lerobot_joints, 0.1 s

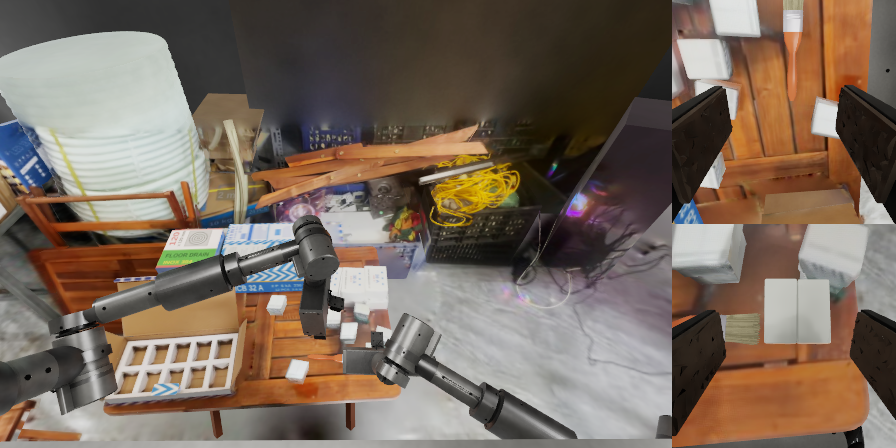R joints 116 -105 -127 -87 -7 81 61, 428 -89 72, 50 -2 -87, -3 -100 0, 64. L joints 38 108 -46 -74 -38 95 21, 464 35 159, -1 -4 -100, -100 6 0, 55. Torso joints 199. Base. Camera 81 1 826, 73 0 -68, 0 -100 0
{"right_j1.pos": 115.8, "right_j2.pos": -105.4, "right_j3.pos": -126.9, "right_j4.pos": -86.7, "right_j5.pos": -7.1, "right_j6.pos": 80.6, "right_j7.pos": 60.6, "right_grip.pos": 82, "left_j1.pos": 37.9, "left_j2.pos": 108.2, "left_j3.pos": -45.7, "left_j4.pos": -73.5, "left_j5.pos": -38.0, "left_j6.pos": 95.1, "left_j7.pos": 21.4, "left_grip.pos": 71, "t1.pos": 199.0, "forward.pos": 0.0, "left.pos": 0.0, "turn_left.pos": 0.0}

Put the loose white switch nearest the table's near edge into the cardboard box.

{"right_j1.pos": 116.1, "right_j2.pos": -105.4, "right_j3.pos": -126.9, "right_j4.pos": -84.7, "right_j5.pos": -7.0, "right_j6.pos": 78.9, "right_j7.pos": 60.9, "right_grip.pos": 82, "left_j1.pos": 38.0, "left_j2.pos": 108.2, "left_j3.pos": -45.7, "left_j4.pos": -73.8, "left_j5.pos": -37.9, "left_j6.pos": 95.2, "left_j7.pos": 21.2, "left_grip.pos": 64, "t1.pos": 199.0, "forward.pos": -0.3, "left.pos": 0.0, "turn_left.pos": 0.0}
